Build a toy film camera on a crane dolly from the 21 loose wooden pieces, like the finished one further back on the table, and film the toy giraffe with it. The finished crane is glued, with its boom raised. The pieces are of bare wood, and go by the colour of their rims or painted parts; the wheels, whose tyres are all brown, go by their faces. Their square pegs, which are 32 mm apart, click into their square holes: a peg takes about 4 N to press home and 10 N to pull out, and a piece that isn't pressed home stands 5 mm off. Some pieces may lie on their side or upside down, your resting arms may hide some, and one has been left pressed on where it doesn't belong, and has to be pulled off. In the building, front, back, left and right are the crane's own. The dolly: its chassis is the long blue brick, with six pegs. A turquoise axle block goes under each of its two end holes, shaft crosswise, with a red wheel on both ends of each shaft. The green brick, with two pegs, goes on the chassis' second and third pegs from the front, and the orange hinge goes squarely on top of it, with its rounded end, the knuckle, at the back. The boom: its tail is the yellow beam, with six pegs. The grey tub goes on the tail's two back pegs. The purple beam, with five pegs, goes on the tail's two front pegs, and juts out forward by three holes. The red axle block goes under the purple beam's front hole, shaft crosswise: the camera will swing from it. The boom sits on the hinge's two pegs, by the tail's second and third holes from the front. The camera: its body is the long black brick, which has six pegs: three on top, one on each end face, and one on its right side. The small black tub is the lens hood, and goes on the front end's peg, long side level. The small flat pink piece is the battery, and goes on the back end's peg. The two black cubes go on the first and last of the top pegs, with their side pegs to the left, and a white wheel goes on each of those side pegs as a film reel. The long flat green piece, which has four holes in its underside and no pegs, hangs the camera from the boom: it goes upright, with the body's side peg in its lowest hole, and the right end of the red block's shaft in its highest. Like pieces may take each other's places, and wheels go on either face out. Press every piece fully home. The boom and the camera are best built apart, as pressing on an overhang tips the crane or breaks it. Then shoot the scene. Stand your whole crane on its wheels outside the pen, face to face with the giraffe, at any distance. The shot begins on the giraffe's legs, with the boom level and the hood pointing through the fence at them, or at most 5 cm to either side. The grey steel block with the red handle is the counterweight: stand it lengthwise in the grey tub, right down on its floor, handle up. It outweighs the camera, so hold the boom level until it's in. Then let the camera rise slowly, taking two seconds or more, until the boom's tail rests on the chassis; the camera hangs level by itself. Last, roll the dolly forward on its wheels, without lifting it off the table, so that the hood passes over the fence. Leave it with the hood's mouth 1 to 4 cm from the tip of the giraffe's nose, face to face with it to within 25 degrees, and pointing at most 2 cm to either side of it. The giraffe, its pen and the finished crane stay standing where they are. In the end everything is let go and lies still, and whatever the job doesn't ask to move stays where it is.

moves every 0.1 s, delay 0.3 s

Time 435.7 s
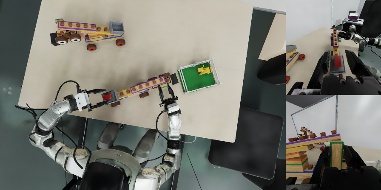C586 R522691277467474591594499534031e535703188 L465671262592527530531501405040e397677219

R500493499
R499492499
R499491499
R499492499
R500493499
